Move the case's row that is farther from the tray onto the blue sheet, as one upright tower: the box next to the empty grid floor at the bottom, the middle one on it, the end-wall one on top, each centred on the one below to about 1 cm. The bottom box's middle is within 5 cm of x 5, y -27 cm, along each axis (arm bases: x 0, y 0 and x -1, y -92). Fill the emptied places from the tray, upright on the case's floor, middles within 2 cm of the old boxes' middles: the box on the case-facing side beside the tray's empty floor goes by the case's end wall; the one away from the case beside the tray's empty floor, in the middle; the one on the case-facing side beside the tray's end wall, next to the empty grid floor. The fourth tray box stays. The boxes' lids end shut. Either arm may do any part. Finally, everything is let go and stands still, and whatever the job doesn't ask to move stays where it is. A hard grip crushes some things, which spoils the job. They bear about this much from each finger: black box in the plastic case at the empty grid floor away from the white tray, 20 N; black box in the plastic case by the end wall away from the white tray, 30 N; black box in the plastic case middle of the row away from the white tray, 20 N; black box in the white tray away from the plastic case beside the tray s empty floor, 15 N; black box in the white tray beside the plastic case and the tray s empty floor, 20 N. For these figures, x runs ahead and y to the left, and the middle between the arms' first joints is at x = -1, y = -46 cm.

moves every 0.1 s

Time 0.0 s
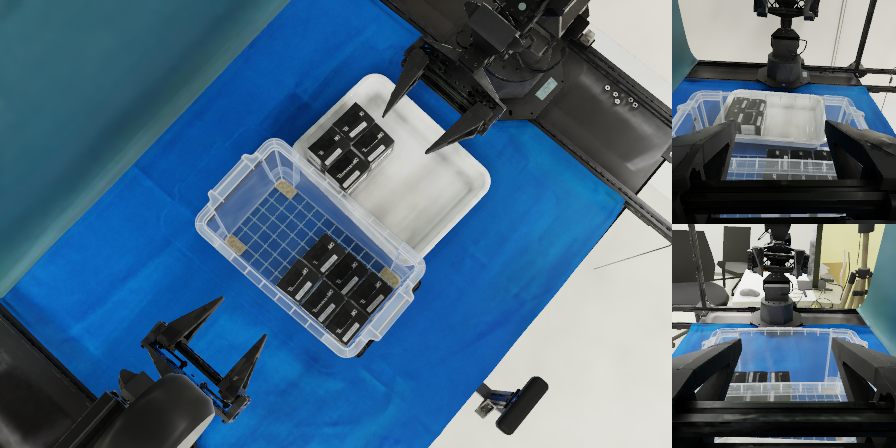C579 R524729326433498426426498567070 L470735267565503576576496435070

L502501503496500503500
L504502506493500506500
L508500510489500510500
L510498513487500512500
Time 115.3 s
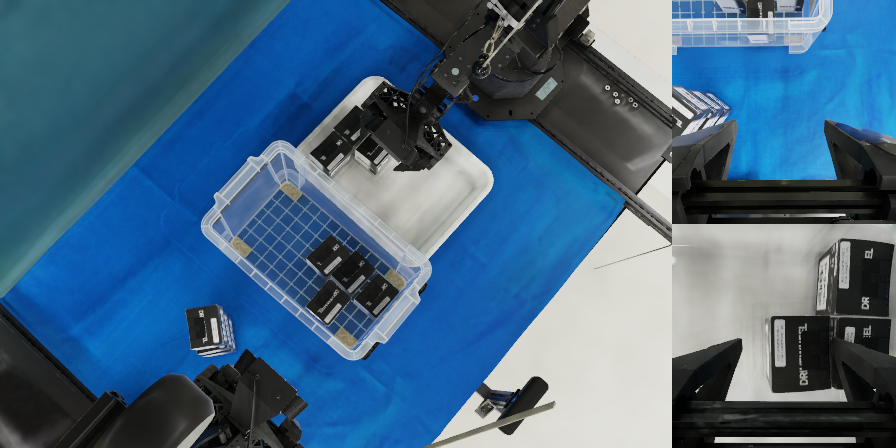C579 R518793338458586472426485566070 L480741244532587537575500434069

R515502488
R512502491
R510501491
R510500492
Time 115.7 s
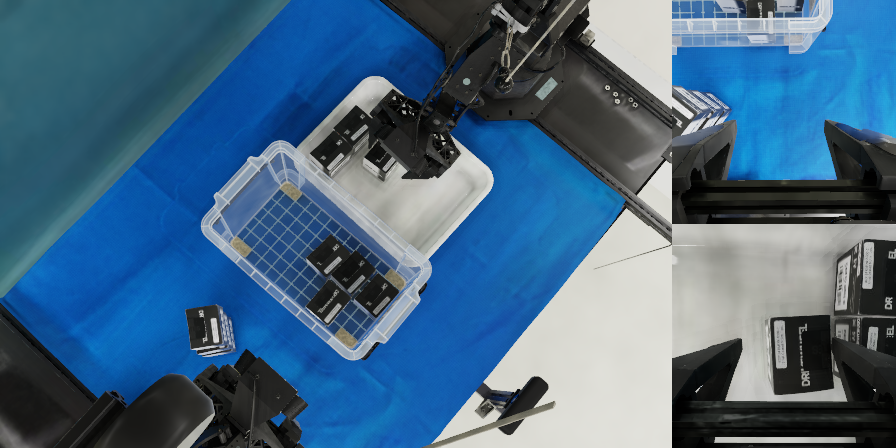C579 R522794335458586472427485566070 L480741244532587537575500434069

R511500491
R508500493
R507499493
R507499493
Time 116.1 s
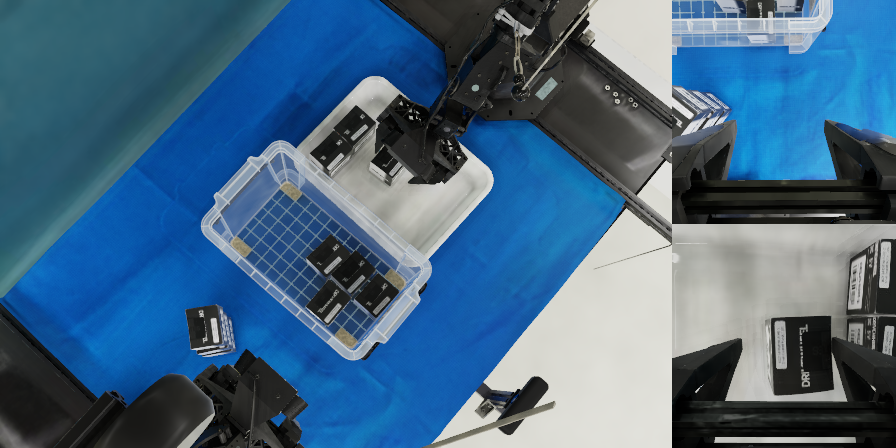C579 R525794333458586472426485566070 L480741244532587537575500434069

R508500493
R508499492
R506499494
R503499496
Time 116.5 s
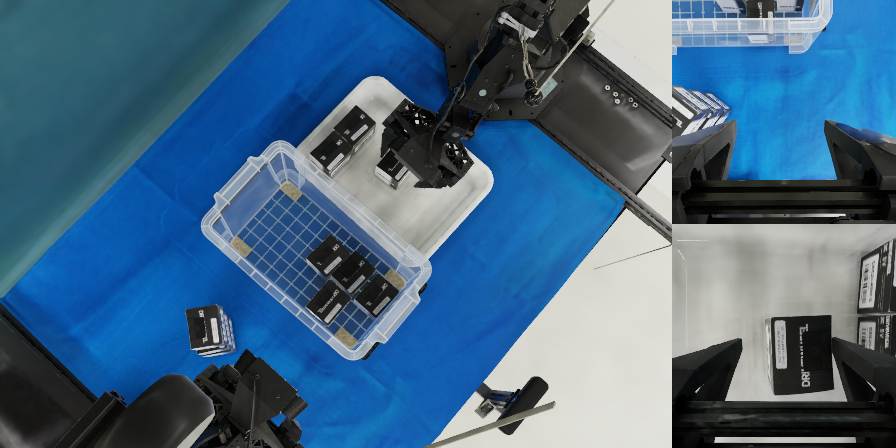C579 R527794331458587473426485566070 L480741244532587537575500434069

R501498496
R500498497
R501499497
R501498497
R500498497
R500498497
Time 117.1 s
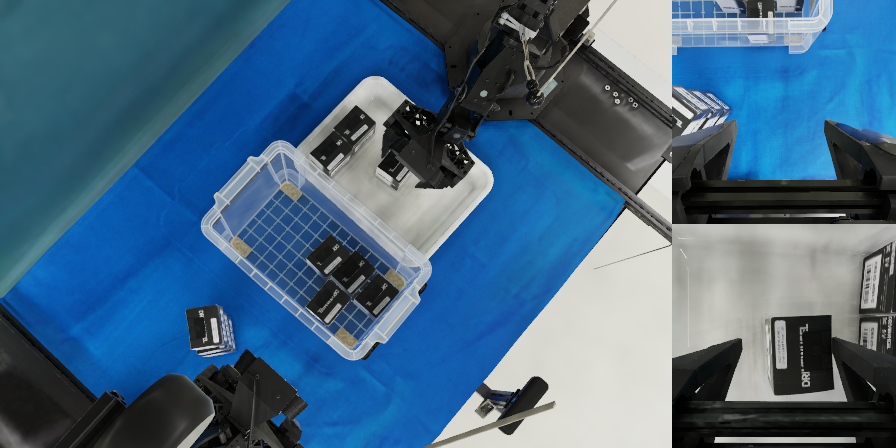C579 R527794331458587472426485565070 L480741244532587537575500434069

R500498498
R500499499
R499498498
R499499499
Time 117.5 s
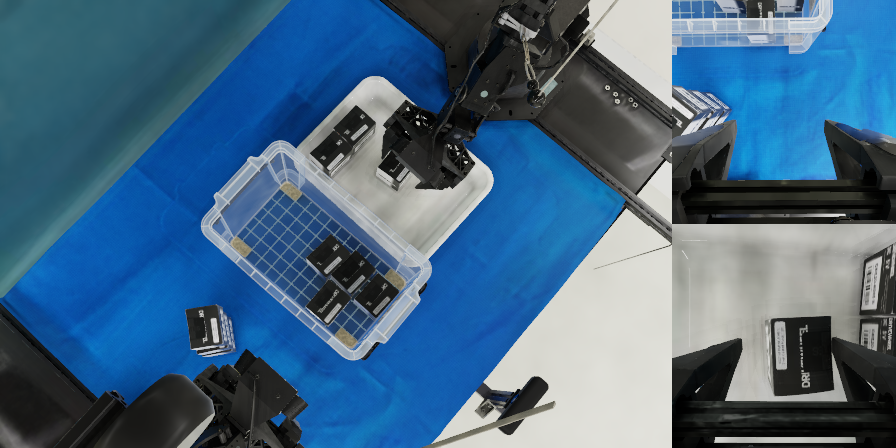C579 R527794331458586472425485565070 L480741244532587537575500434069

hold
hold
R500499503497499497500
R499499505495497494500
R497499507494500494500
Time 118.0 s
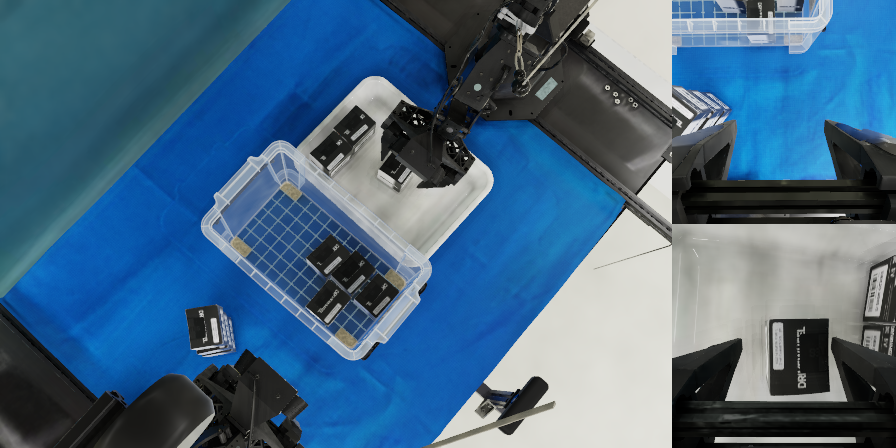C579 R527793331462587468421489561070 L480741244532587537575500434069

R499500509493502492500
R502502510493500491500
R501503510494502492500
R501506507496504494495
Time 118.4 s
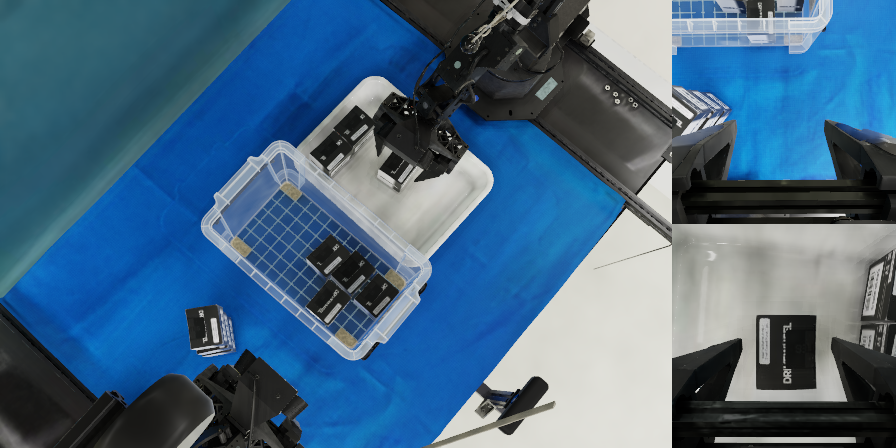C579 R526792332469587461420498560069 L480741244532587537575500434069

R502509504499503497495
R503512504500502498500
R502514504
R503511504
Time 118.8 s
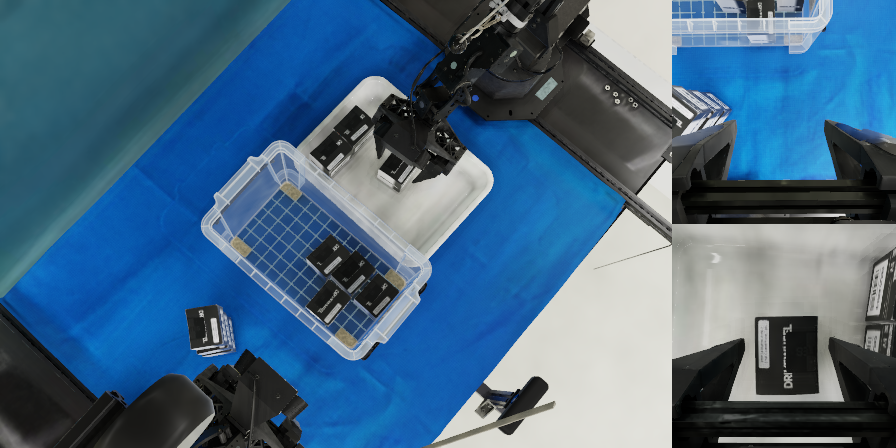C579 R526794332469586460421500561065 L480741244532587537575500434069

R503508505
R504507505
R503506505
R503505505
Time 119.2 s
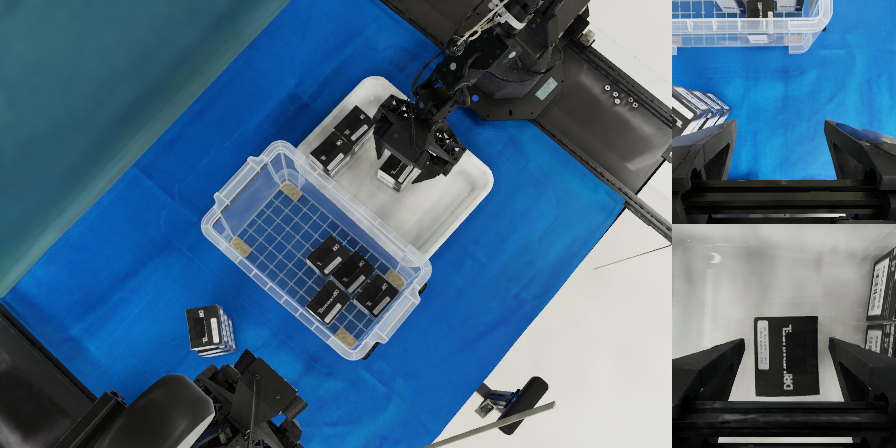C579 R526795332469586460421500561065 L480741244532587537575500434069

R503505505
R503504504
R501503502
R500502502
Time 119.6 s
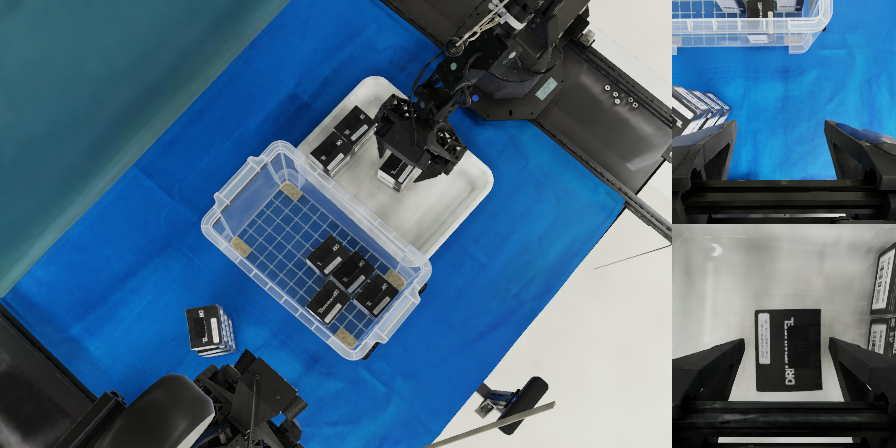C579 R527796333470587461421500561065 L480741244532587537575500434069

hold
hold
hold
hold
R500500500500500500495
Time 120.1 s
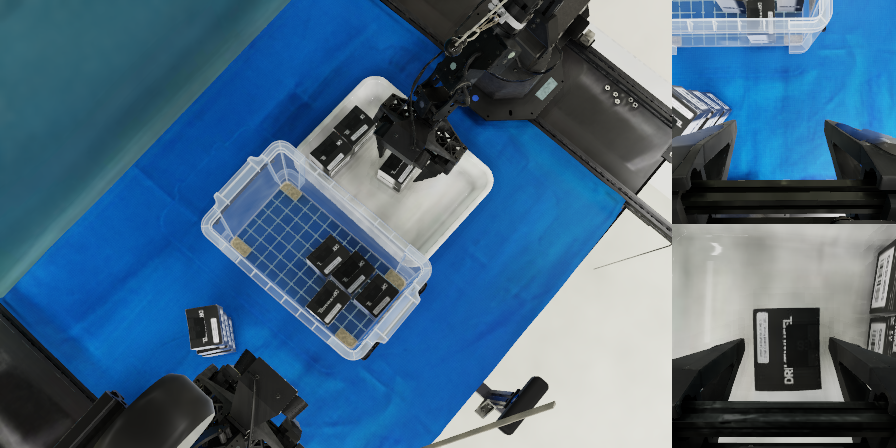C579 R527796333470587461421500561065 L480741244532587537575500434069

R500500500500500500495
R500500500500500500492
R500500500500500500492
R500500500500500500492
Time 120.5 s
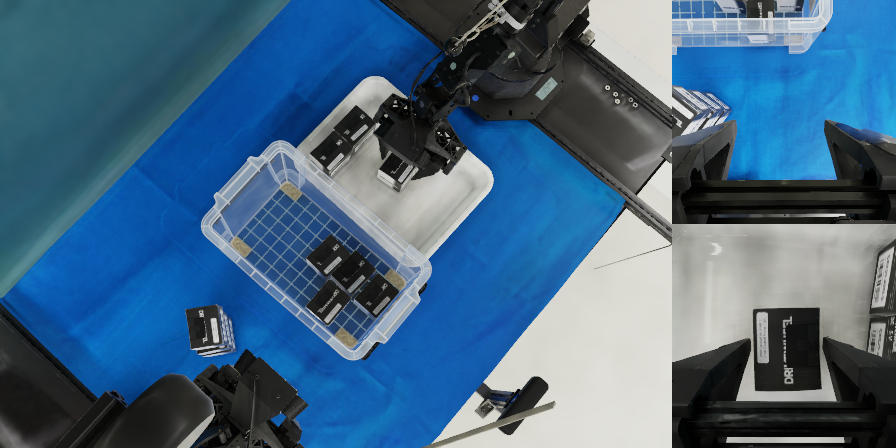C579 R527796333470587461421500561055 L480741244532587537575500434069

R500500500500500500492
R500500500500500500492
R500500500500500500492
R500500500500500500495
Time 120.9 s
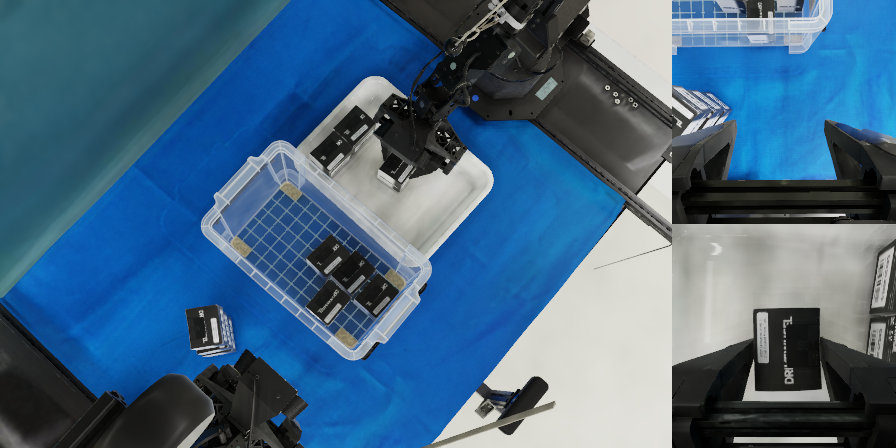C579 R527796333470587461421500561047 L480741244532587537575500434069

R500500500500500500495
hold
R498492499500500500506
R497484499
R495469497
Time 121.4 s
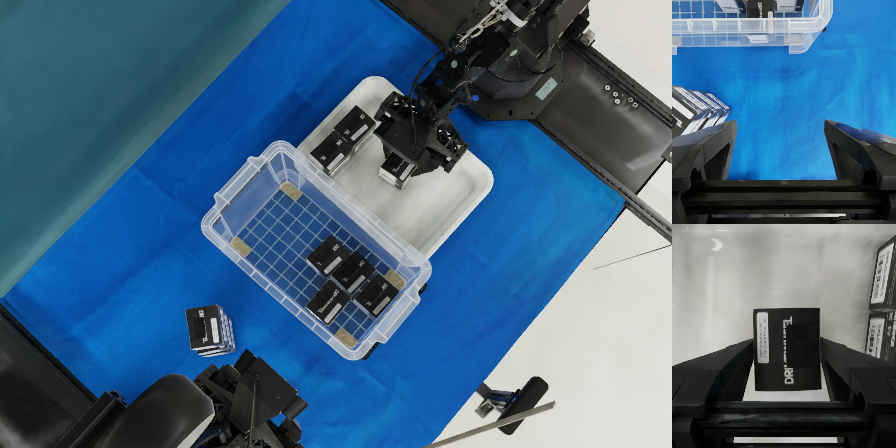C579 R527794334472588462421501561047 L480741244532587537575500434069

R494458496
R493444494
R490435492
R485430486
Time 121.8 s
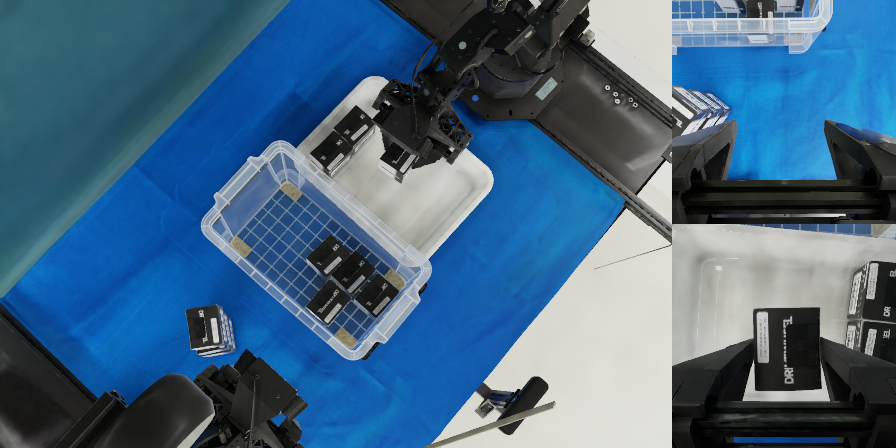C579 R525776332472588462421501561047 L480741244532587537575500434069

R481430482
R478432477
R476434475
R470443468
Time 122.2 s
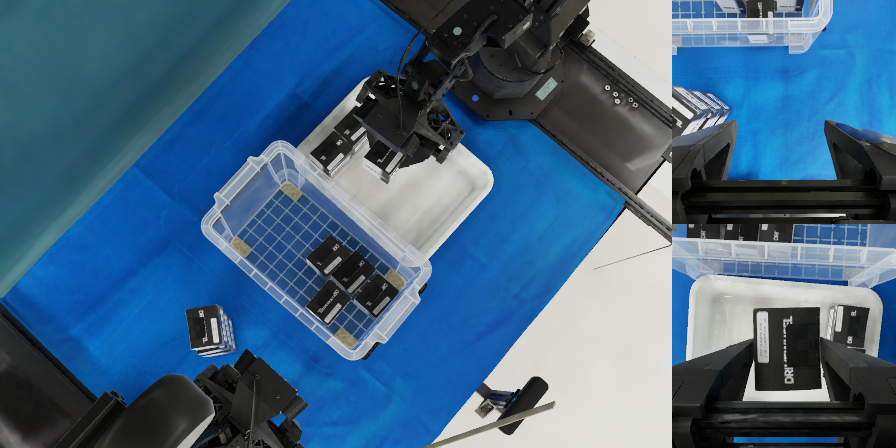C579 R518755325471588462421501562047 L480741244532587537575500434069

R466449461
R467464462
R470476464499501501500
R471483465
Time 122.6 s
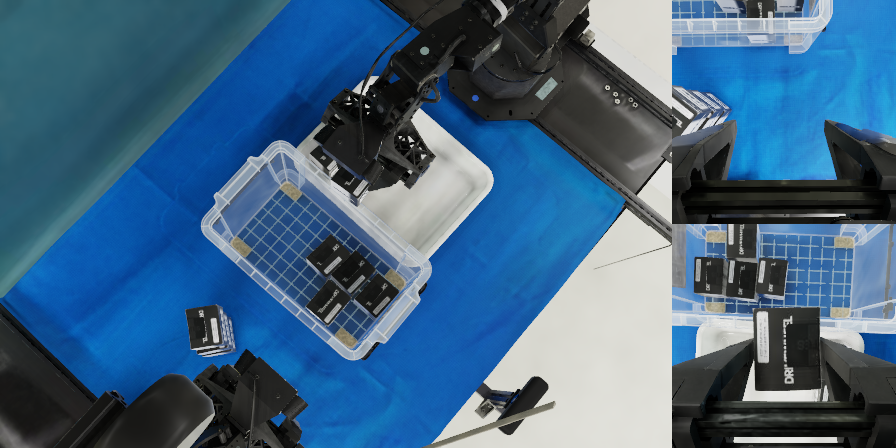C579 R506746314471588463422501563047 L480741244532587537575500434069

R480486474
R481488474
R477490471
R473490467498501502500
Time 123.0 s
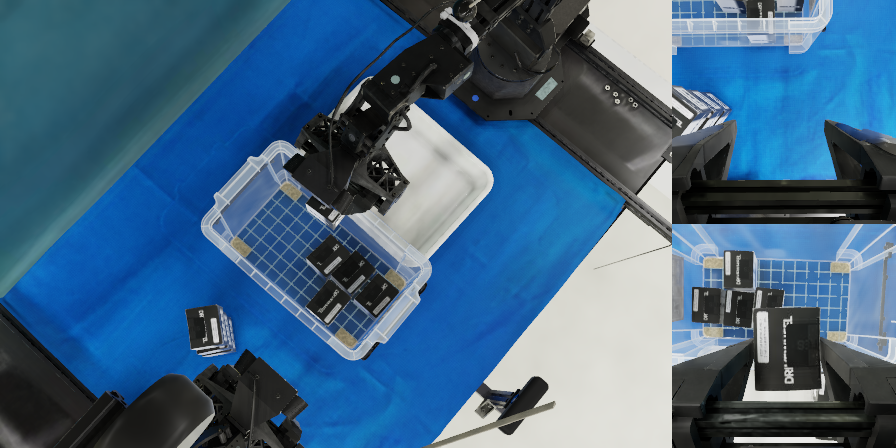C579 R497746305472589464422501563047 L480741244532587537575500434069

R481489474498501502500
R483496475
R479500473498500502500
R476504469497500502500
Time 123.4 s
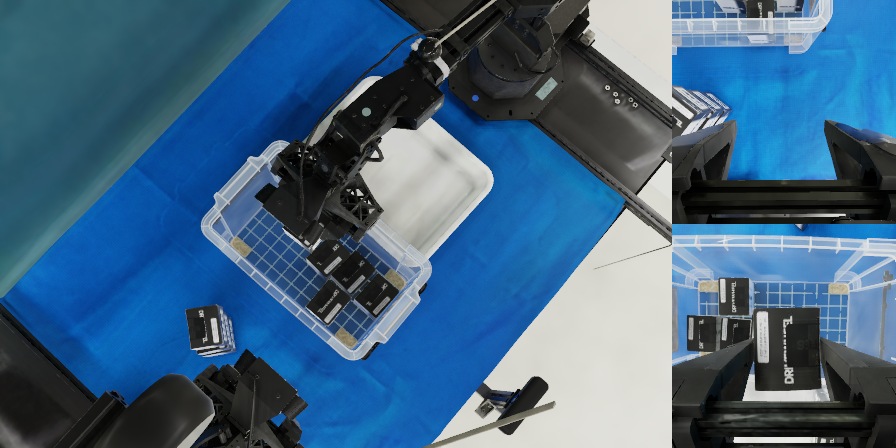C579 R491749298472589465423501564047 L480741244532587537575500434069

R483498477497500503500
R490505482497500503500
R493514485497500503500
R493522484497499502500
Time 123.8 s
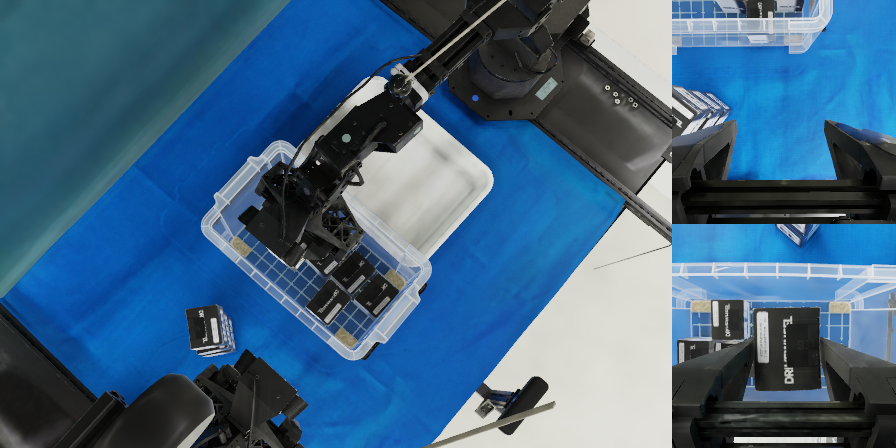C579 R484757292471589464424501565047 L480741244532587537575500434069

R497516489
R499518490
R499521491
R500524491
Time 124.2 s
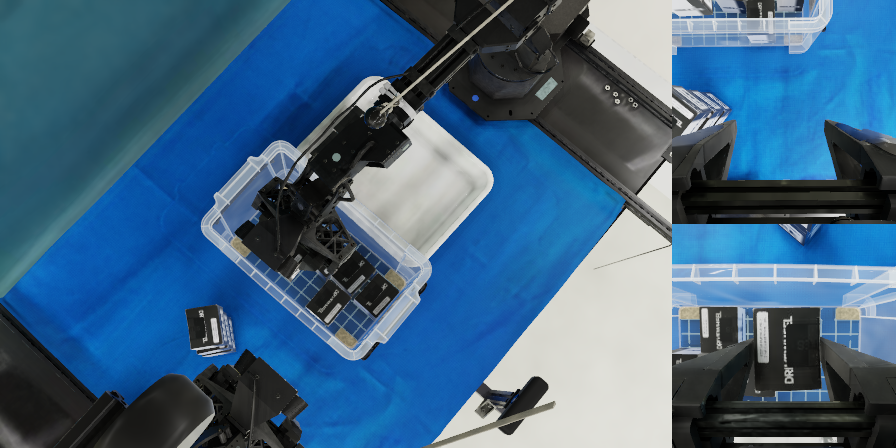C579 R482768290471589464424502565047 L480741244532587537575500434069

R500519492
R501507493
R502504493
R503504493
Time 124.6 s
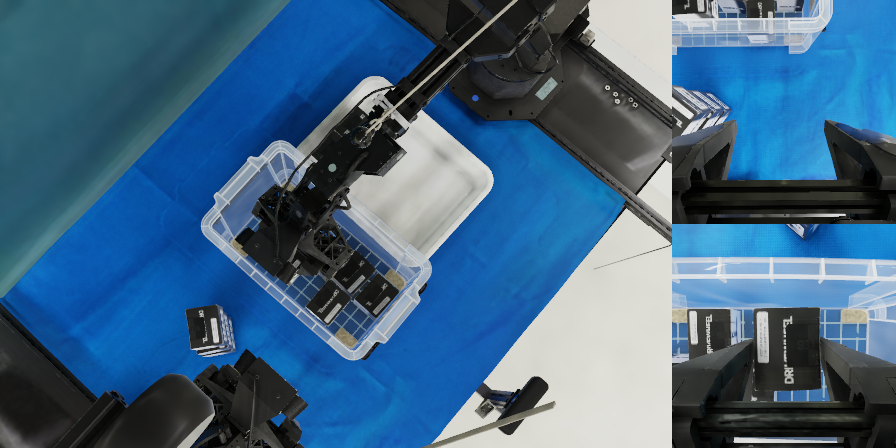C579 R481775290471589464424502565047 L480741244532587537575500434069

R503505494
R502502494
R502499494
R502498494
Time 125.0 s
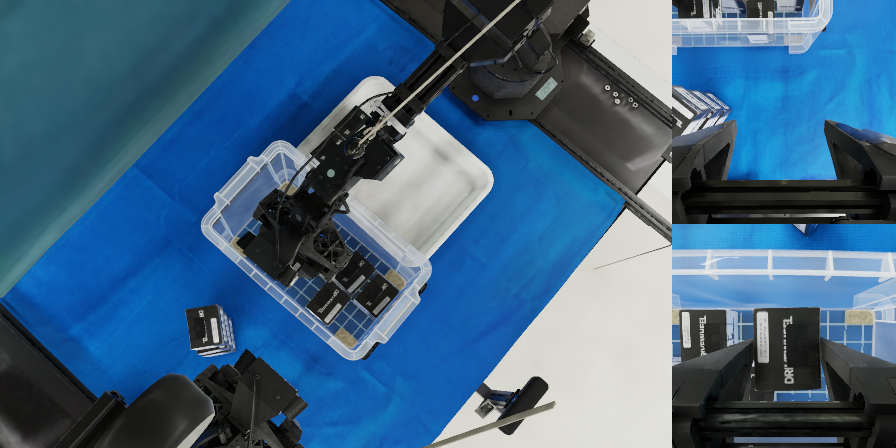C579 R481779289471589464424502565047 L480741244532587537575500434069

R503499494
R502498494
R502497494
R503494494
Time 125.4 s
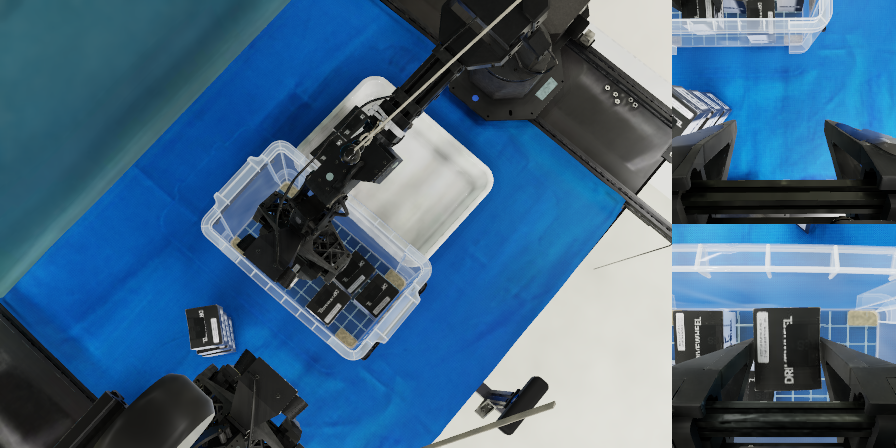C579 R481782289471589464424502565047 L480741244532587537575500434069

R503491494
R503490494
R503490494
R503490494
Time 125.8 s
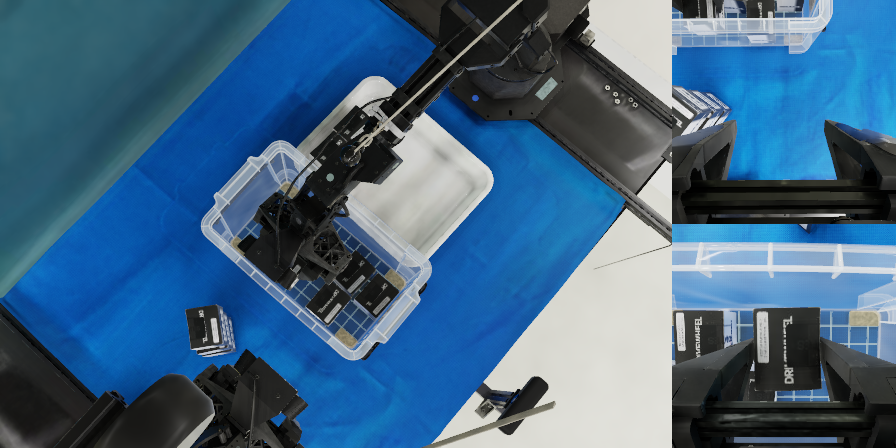C579 R481782289471589464424502565047 L480741244532587537575500434069

R502490496
R500490497
R499491499
R500491498
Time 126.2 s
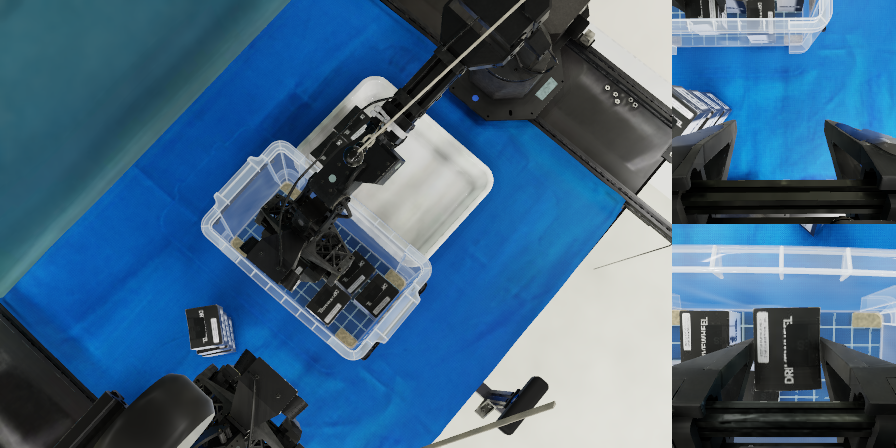C579 R482781288471588463423502564047 L480741244532587537575500434069

R499493499
R499496499
hold
hold
R499498500
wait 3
R500504499500501501500
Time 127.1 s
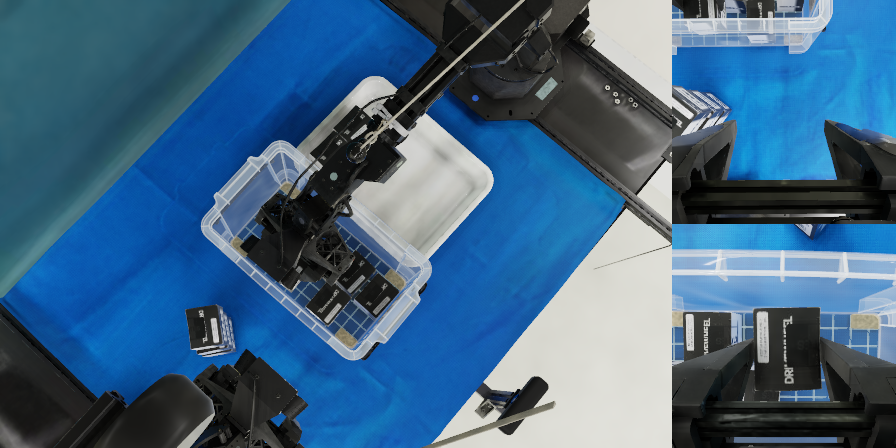C579 R482780288470588463423501564047 L480741244532587537575500434069

R501510499500502500500
R501514501
R503519502501502499500
R503525504502502499500
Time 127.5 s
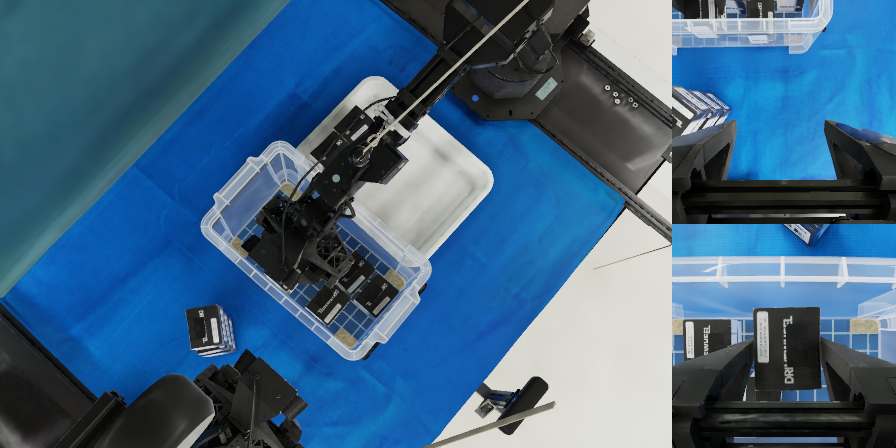C579 R481780287468586461424501565047 L480741244532587537575500434069

R504529503502501498500
R504533504503500497500
R504533504503500497500
R504527504503501498500
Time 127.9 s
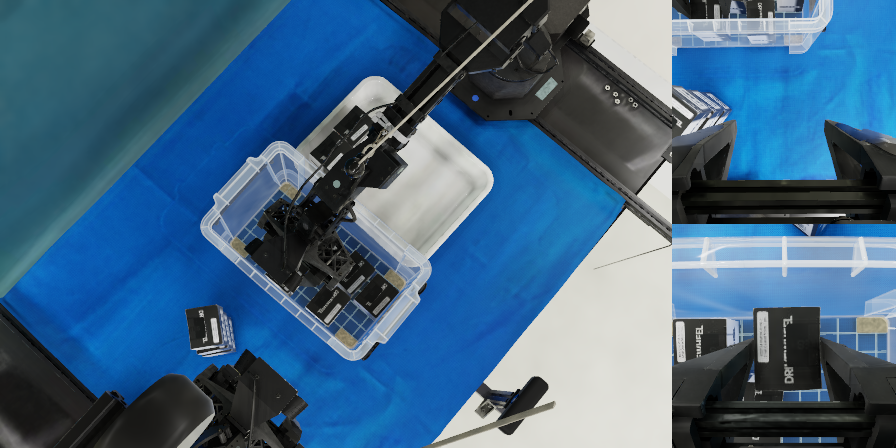C579 R481785287467586461425501566047 L480741244532587537575500434069

R504525504502500498500
R504526504503500497500
R504526504503500497500
R504524505503500497500
